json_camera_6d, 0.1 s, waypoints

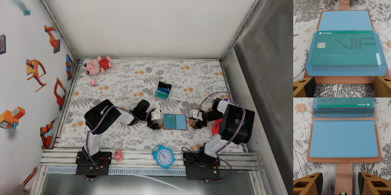R 282 154 964, -66 36 66, 4 -87 50, 41. L 97 149 984, 87 26 41, -3 87 -49, 66. Camera 946, -1 -48 -87
{"right": {"position": [0.282, 0.154, 0.964], "rotation": [-0.751, -0.353, -0.558, 0.036, -0.866, 0.499], "gripper": 0.041}, "left": {"position": [0.097, 0.149, 0.984], "rotation": [0.487, -0.418, -0.767, -0.027, 0.870, -0.492], "gripper": 0.066}}

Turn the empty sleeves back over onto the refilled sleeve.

{"right": {"position": [0.282, 0.155, 0.972], "rotation": [-0.752, -0.347, -0.561, 0.032, -0.869, 0.494], "gripper": 0.042}, "left": {"position": [0.097, 0.149, 0.984], "rotation": [0.496, -0.420, -0.760, -0.029, 0.867, -0.498], "gripper": 0.066}}
